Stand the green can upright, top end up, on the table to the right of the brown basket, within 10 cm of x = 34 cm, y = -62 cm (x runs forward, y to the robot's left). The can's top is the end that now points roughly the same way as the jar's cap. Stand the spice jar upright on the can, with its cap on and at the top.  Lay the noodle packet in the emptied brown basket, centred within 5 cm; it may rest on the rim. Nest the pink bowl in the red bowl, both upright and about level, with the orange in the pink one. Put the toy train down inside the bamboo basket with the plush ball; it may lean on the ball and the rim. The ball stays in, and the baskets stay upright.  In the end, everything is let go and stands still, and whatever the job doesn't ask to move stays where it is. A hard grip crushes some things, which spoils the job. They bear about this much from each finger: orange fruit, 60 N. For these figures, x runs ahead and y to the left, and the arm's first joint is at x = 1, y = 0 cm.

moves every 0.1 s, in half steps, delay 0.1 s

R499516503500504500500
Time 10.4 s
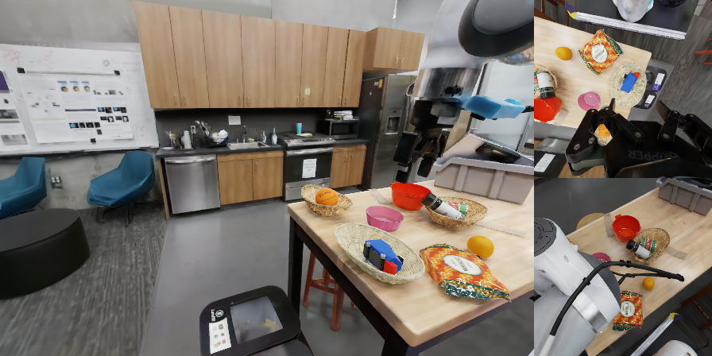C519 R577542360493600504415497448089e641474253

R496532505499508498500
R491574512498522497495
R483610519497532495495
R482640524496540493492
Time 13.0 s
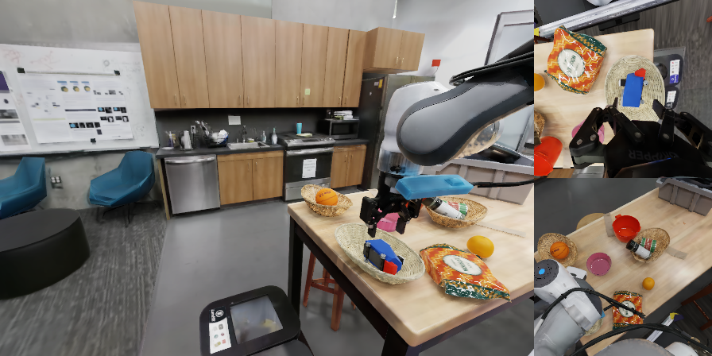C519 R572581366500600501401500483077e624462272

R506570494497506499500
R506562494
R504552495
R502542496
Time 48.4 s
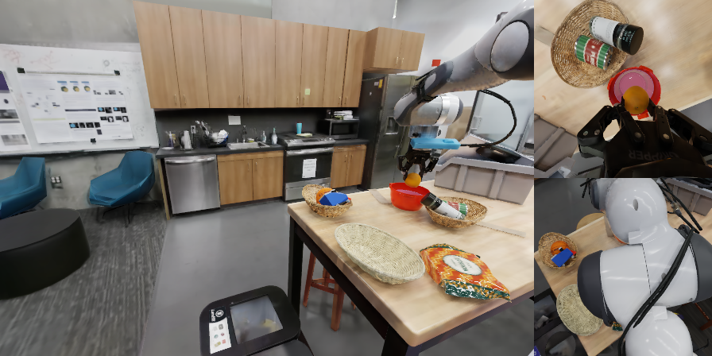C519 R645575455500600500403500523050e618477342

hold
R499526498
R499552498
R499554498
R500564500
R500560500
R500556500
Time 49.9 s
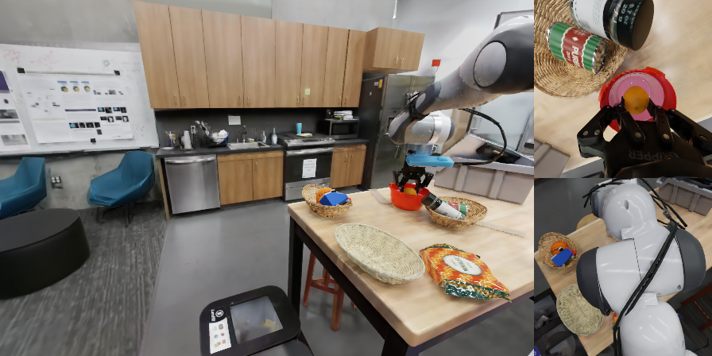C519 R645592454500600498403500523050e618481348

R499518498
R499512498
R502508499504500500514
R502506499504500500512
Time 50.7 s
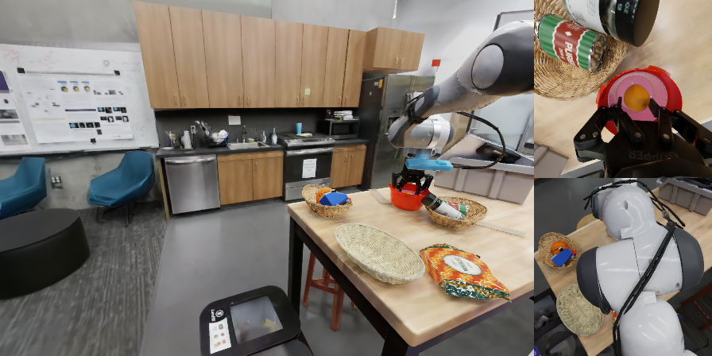C519 R645594455500600500403500523062e618482348

R499498494
R499494494
R500494496
R499494498
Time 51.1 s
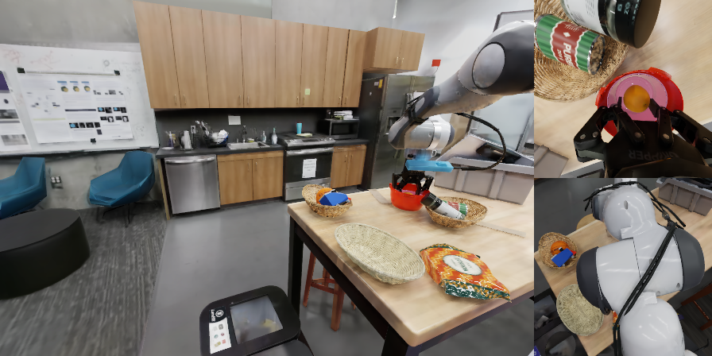C519 R645595454500600500403500523062e618481348

hold
hold
hold
hold
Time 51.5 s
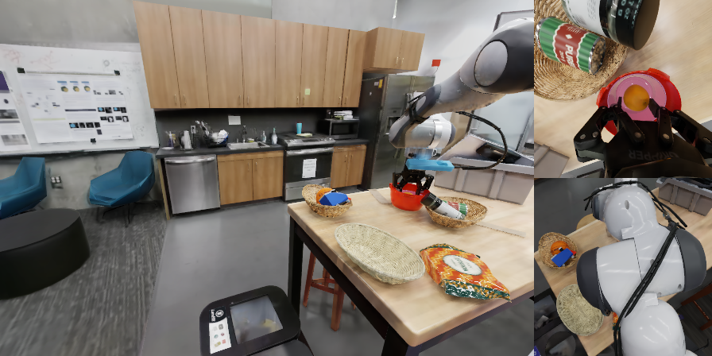C519 R645594454500600500403500523062e618481347

hold
R500490500
R500476500
R500442500
R502410499
R504392491494494497500
R510388485490488494500
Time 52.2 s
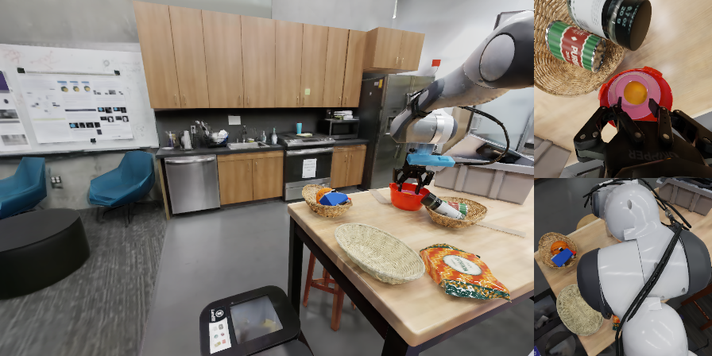C519 R644585455499600502403498522062e618478344

R522420471481468490500
R532458459474450487500
R541490451468436484505
R544508449466428481505
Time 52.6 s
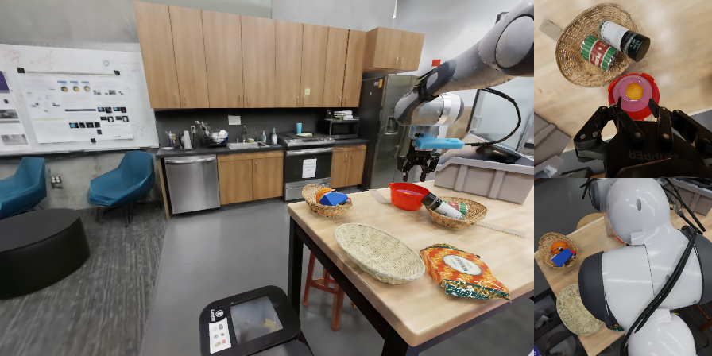C519 R646575449502600493400503501063e619475341

R545512451463426480506
R545512453463424480500
R545512453463424480500
R545512453463424480500
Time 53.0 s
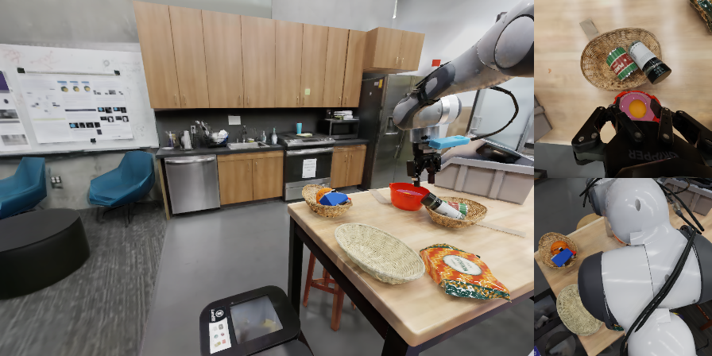C519 R651577442514597482406507466069e618475341

R544512449463424480505
R542510445463424480505
R535506449467432482505
R529500451472440484500
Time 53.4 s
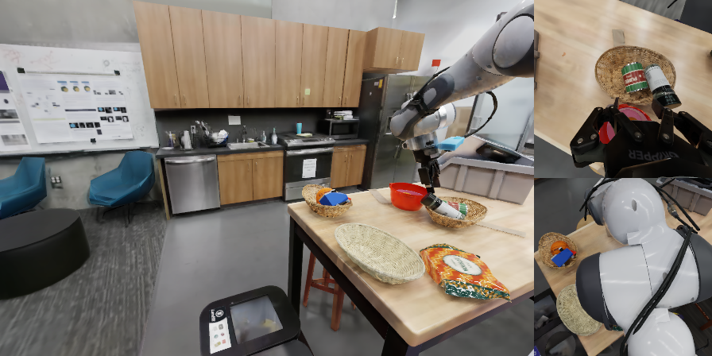C519 R657580434533591474431504428074e618475340

R523494464480456489500
R519490473487466489500
R514490485493480492500
R510490494499488494500
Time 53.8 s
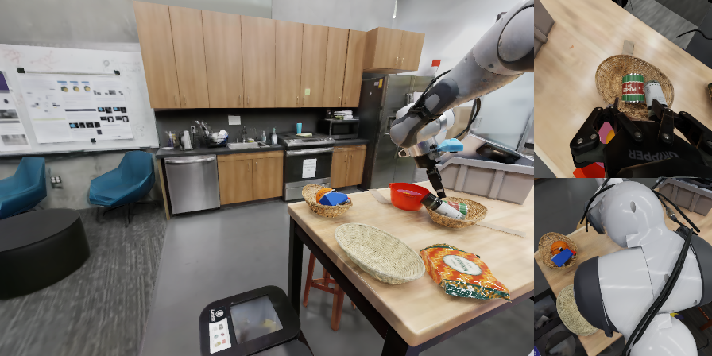C519 R659581429541587472446498416075e617474339

R509490499501494495500
R509490504501496495500
R507492505501498495500
R507492505503498494500
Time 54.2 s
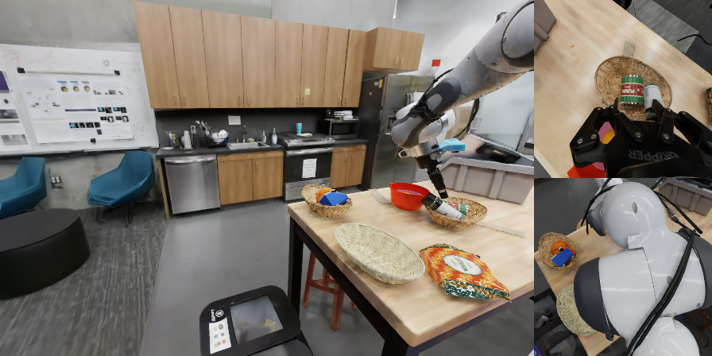C519 R660580428541587473448498415075e617473338

R507494505501498495500
R504496502
R503498501
hold
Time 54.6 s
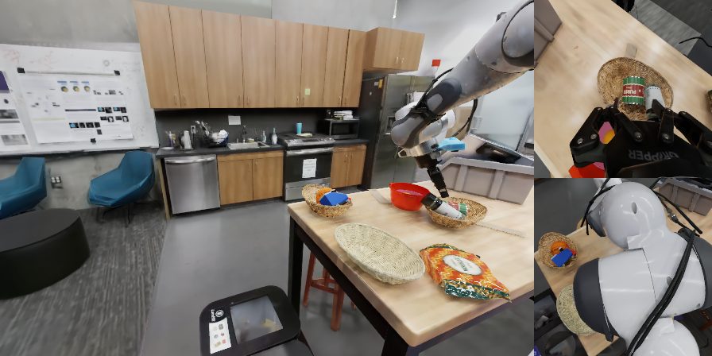C519 R660579429543586474450499414075e617473338

hold
hold
hold
hold
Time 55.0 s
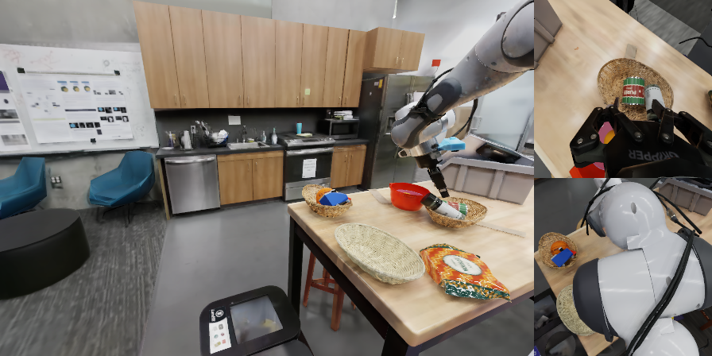C519 R660579429544586474449500414075e617473338

hold
R508506502489502509500
R516512504475502517500
R525536495475502517500
R529554495481502515500
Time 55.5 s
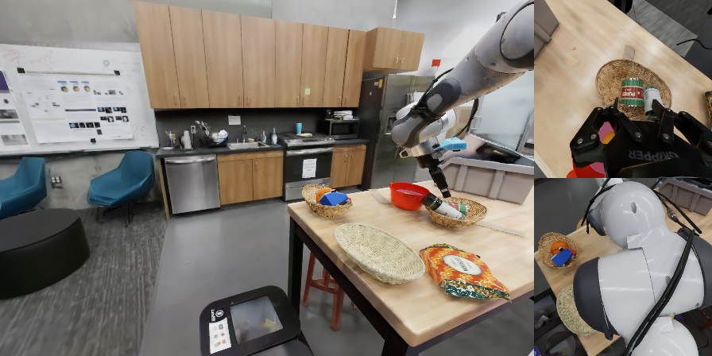C519 R662580428541586469449494415075e617474339

R526564492485502511500
R515554494490500510500
R509546499494500510500
R505540501498500508500
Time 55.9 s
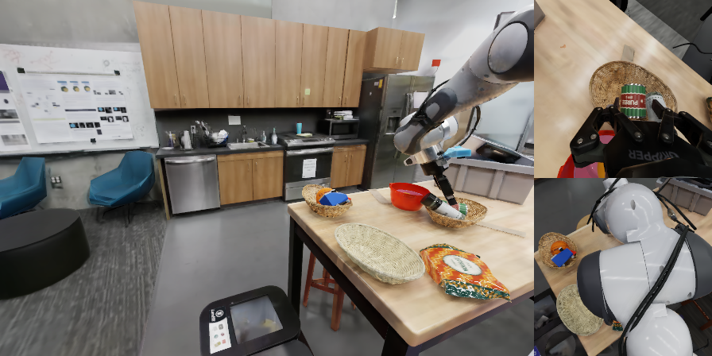C519 R666587425540584464448489415075e618477343

R506536499499500510500
R504536495499500510500
R503536494498500508500
R500534493496500509500
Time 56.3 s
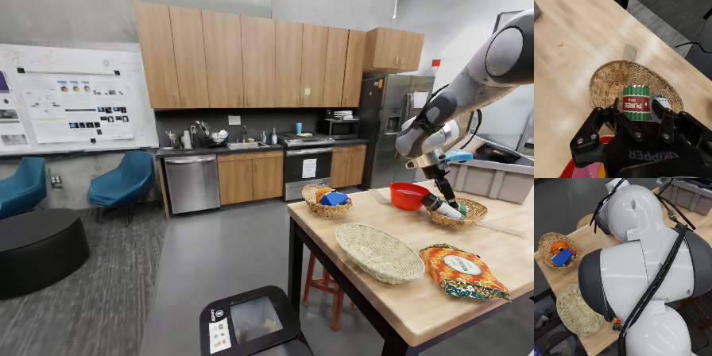C519 R668590425540585465448489415075e619478344

R499534494496500509500
R500534493498500508500
R501534495498500508500
R499532494498500508500
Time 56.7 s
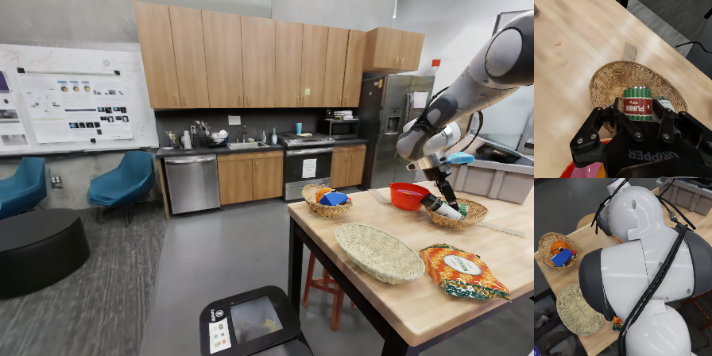C519 R669591424540585465448489415075e619478344

R498530497498500508500
R496528498498500508500
R495526499496500509500
R495526499496500509460
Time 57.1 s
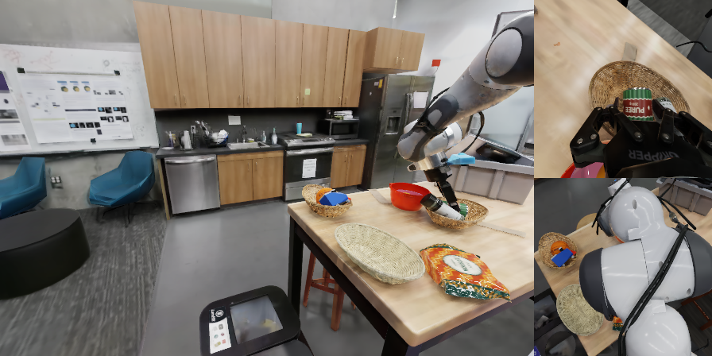C519 R669592424540585465448489415075e619478344

R495526499496500509460
R495524499498500508460
R496518500499500505460
R496518500498500504460
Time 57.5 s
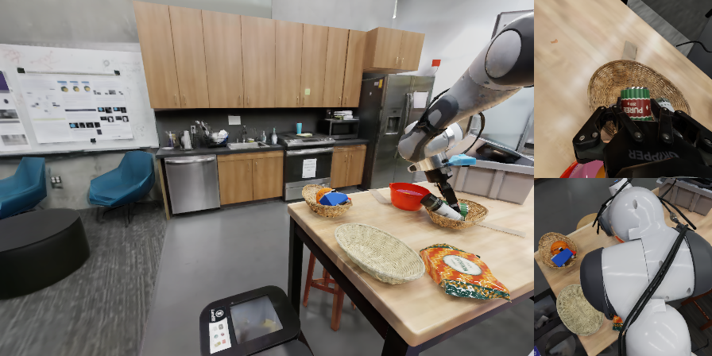C519 R669593423538585464448488415066e619478344

R496518500498500504460
R496518500
R496518500
R496518500
R496518500
R496518500
R496518500
R496518500
R496518500
R496518500
R496518500
R496518500
R496518500
R491502505
R488484507
R482444517500502504490
R477402525503504505490
R493386527515512510490
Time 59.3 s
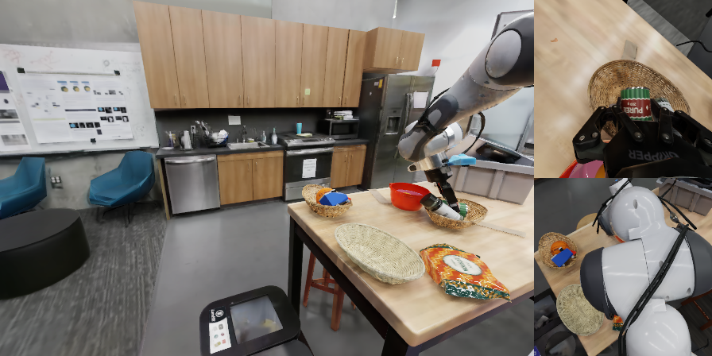C519 R668591424537586465448487415066e620477343

R512378525525518515490
R543398514541528523490
R567420508551536528490
R581442504560538532490
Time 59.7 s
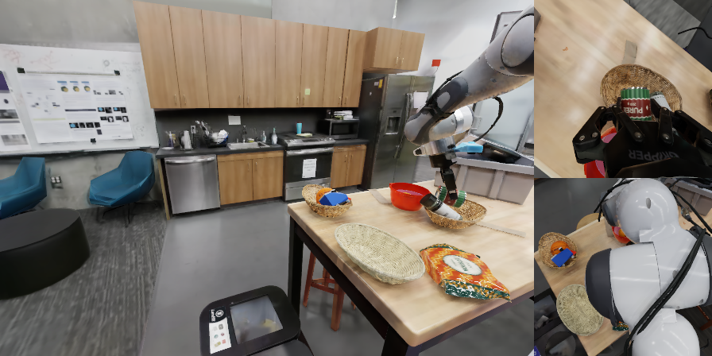C519 R670581429527593474440495420066e622474339

R581458497563540533490
R576466495565540532490
R568468498564538530490
R563468501565538529490
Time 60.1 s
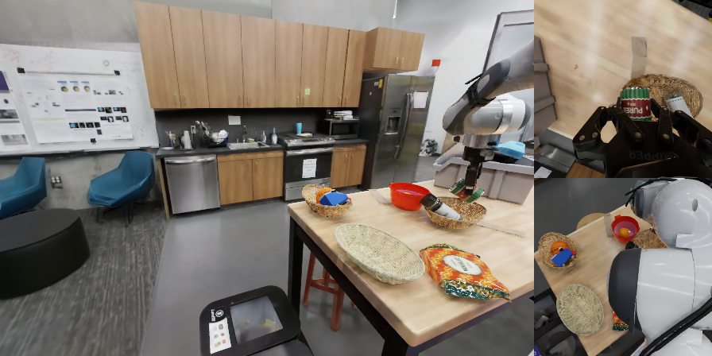C519 R685578431507600502423507436066e629470331

R560468504565538529490
R563468505565538529490
R567470508565538529490
R568484509565536529490
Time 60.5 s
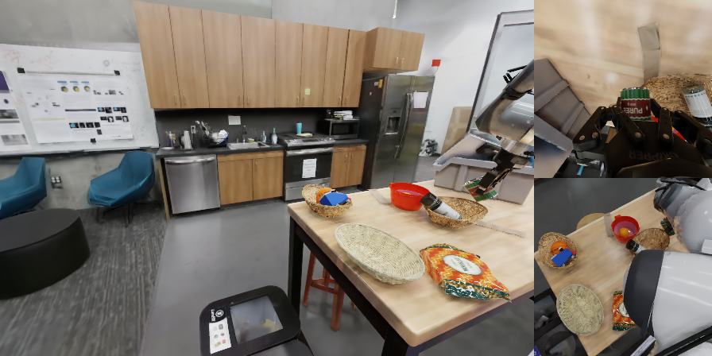C519 R699578431494592539408510462066e633469326

R569496515564536527490
R570522522563536526490
R574544529563536526490
R567552533559530521490
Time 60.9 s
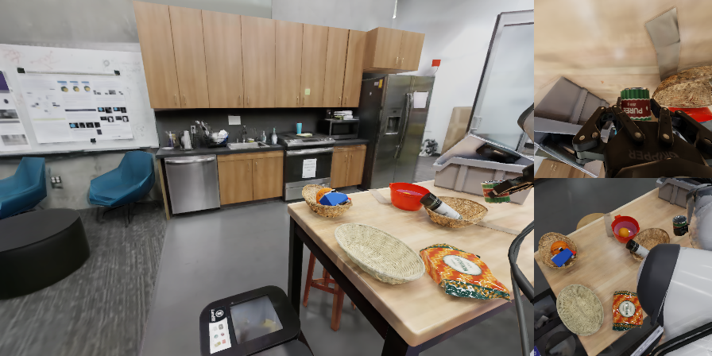C519 R709582430493576565401504485066e638470327

R560550539555524519490
R548524546545514513490
R537500552536508507490
R524474553526500501490
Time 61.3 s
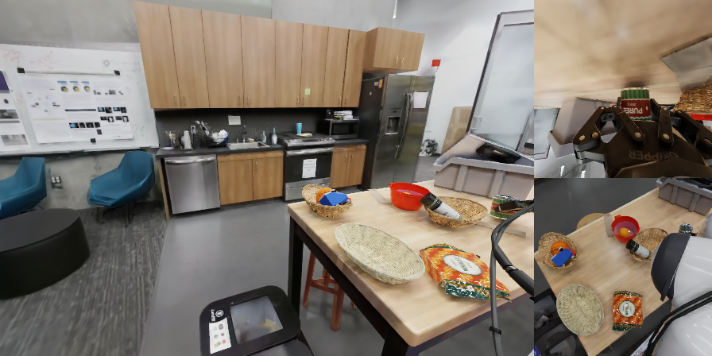C519 R718597428499559581400493503066e646477333

R511460551520496498490
R503458545515492498490
R499456542514492496490
R500456539514492496490
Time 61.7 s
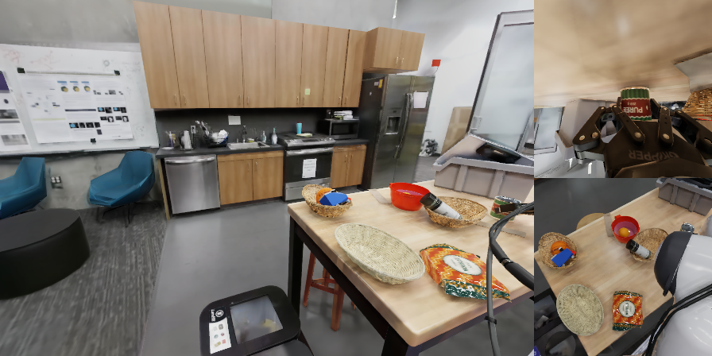C519 R719597429500557582400493504066e648479335

R501456538514492496490
R502462531512494497490
R502474520508496498490
R501488509
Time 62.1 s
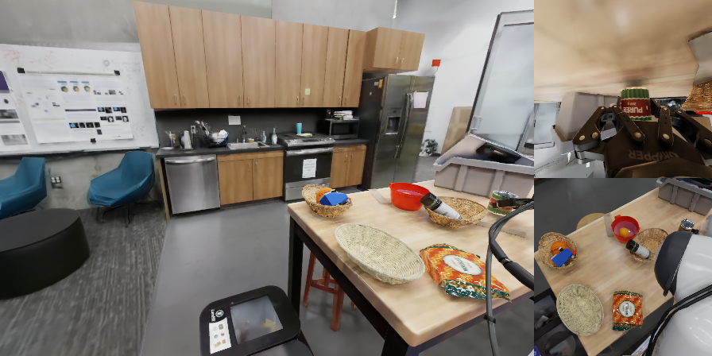C519 R720592434498552585400494501066e649479335

hold
hold
hold
hold
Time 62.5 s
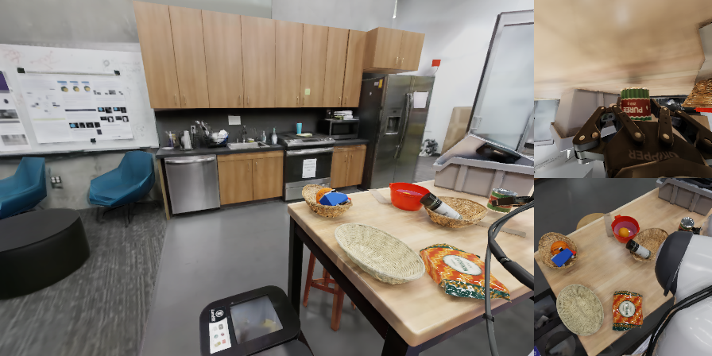C519 R719592434497551586400494501066e649479335

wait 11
R500508500
R500514500
R500520500
R500520500
R501520502
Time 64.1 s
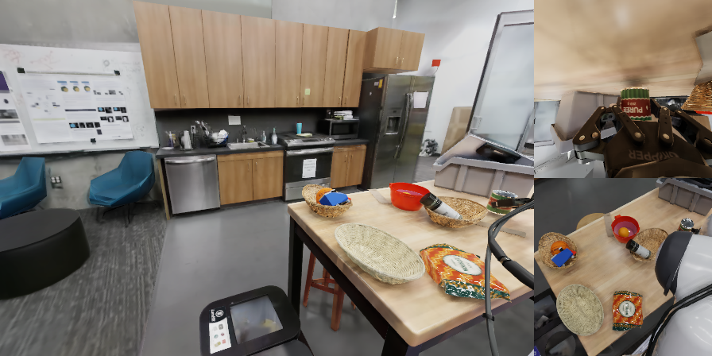C519 R719594434498552586400494501066e649479335

R501520502
R502516503
R502514503
R503512505
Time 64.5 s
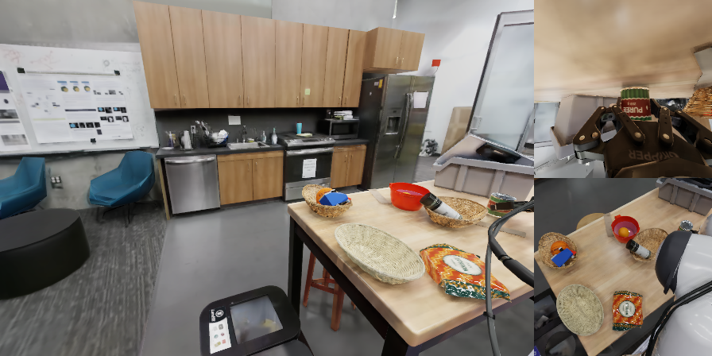C519 R719596434498552586400494501066e650480336

R505506504
R505504504
R506502506500500500523
R506500506500500500523
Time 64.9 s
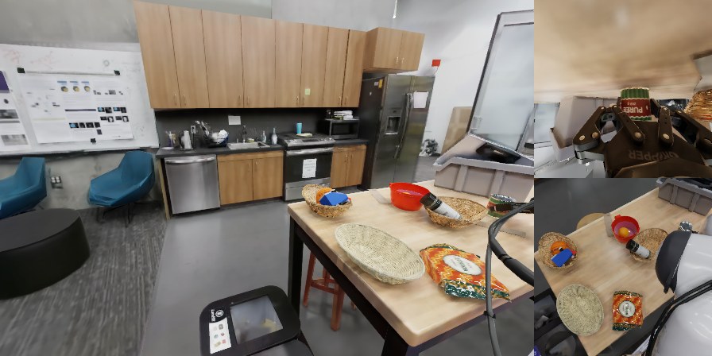C519 R719597434498552585400494501066e650481336

R506500506500500500523
R505502504500500500517
R503506501500500500508
R502508499
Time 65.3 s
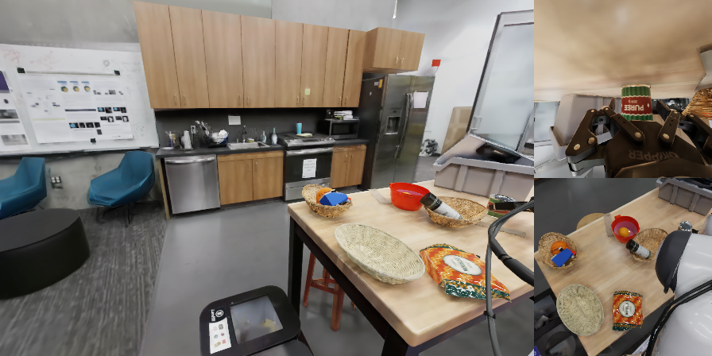C519 R719596434498551586400494501088e650481336

R502510499
R500508500
R501506502
hold
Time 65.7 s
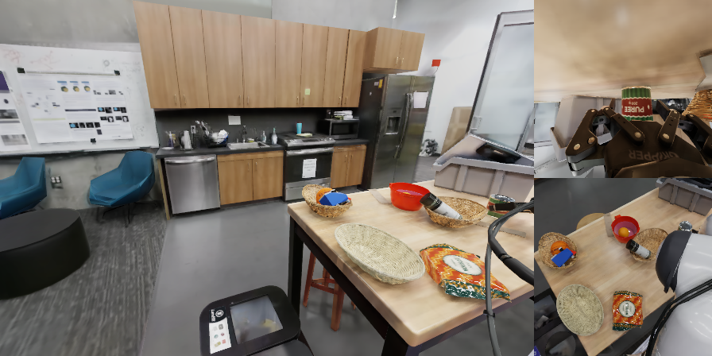C519 R719597434498551586400494501088e650481337

hold
hold
hold
hold
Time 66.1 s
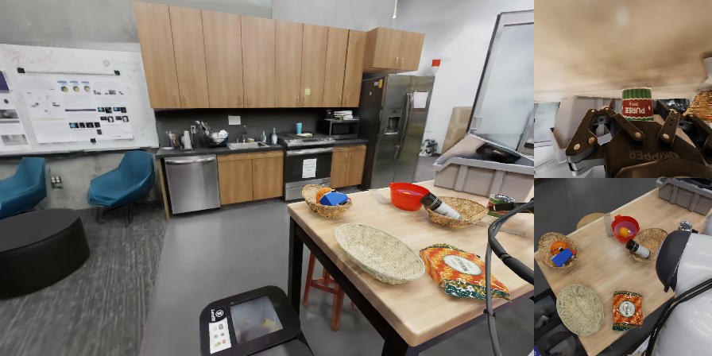C519 R720597434498551586400494501088e650481337

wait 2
R498492489
R500482479
R501460453
R497436428
R473424418491490496500
R445420416481480495500
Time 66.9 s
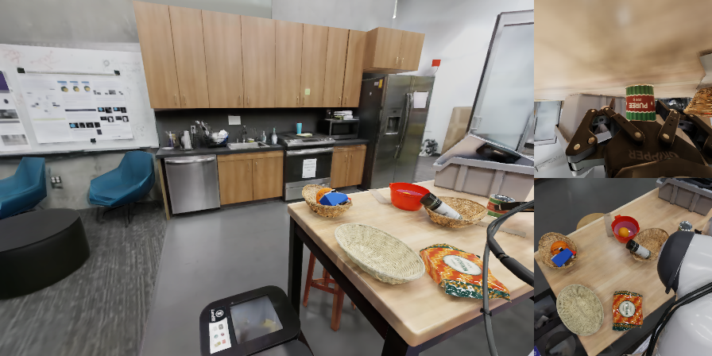C519 R722593429499552586400496501088e649478333

R402432439464466491500
R375446459453456486500
R358460474444452479492
R354468483440450477492
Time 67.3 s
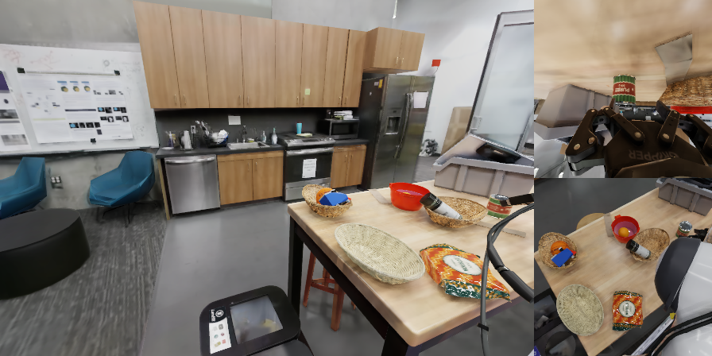C519 R709585424484567573402501478087e642471325

R358472483439450475491
R366474480440450472500
R373472481442452471495
R376472482444452470500
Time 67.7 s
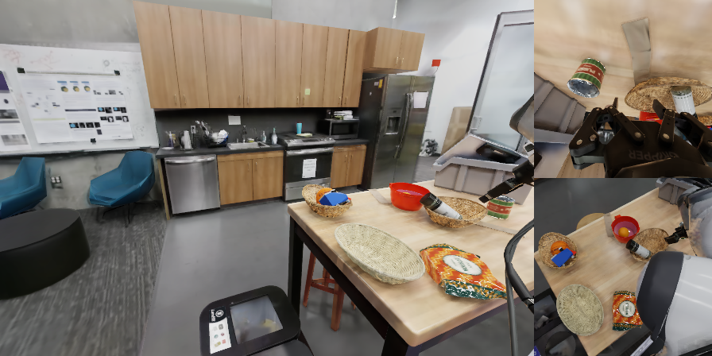C519 R687582424477588542414502449078e634467321

R376470482443450473494
R381468486443450473500
R388466491443450473494
R393466495444450470500
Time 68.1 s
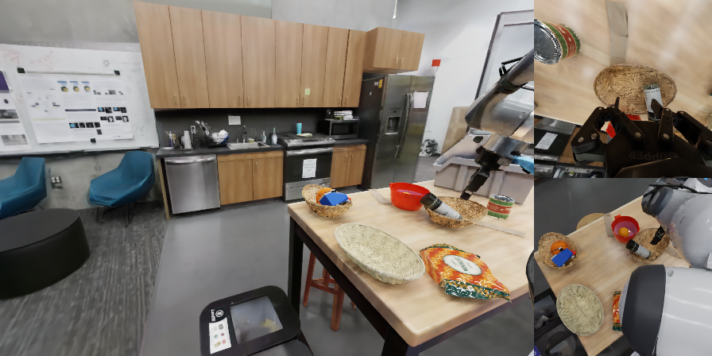C519 R666578422481598508433493426071e628465321

R409472499449456472500
R424478505454462473500
R454486508466474478500
R477492509475482480500
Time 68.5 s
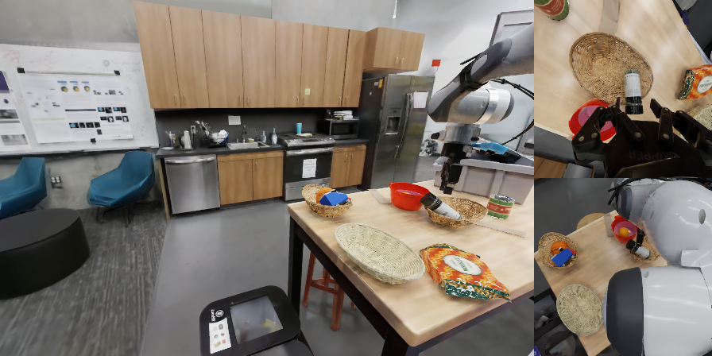C519 R650574421492598481452480415069e625467325

R500494507485492486500
R512494505491498489500
R515492503494502490500
R515490503497502490500
